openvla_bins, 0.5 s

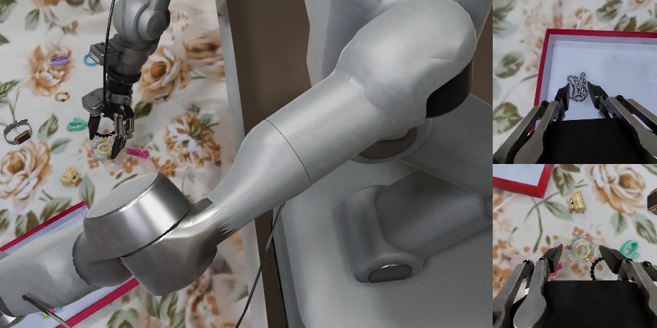R -302 -37 1403, -33 79 52, -73 -56 39, 71. L -434 251 1196, -27 30 92, 72 -57 39, 33. Camera 1146, 0 -58 -82

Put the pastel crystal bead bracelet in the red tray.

129 132 130 128 128 128 137 128 128 128 127 127 128 135
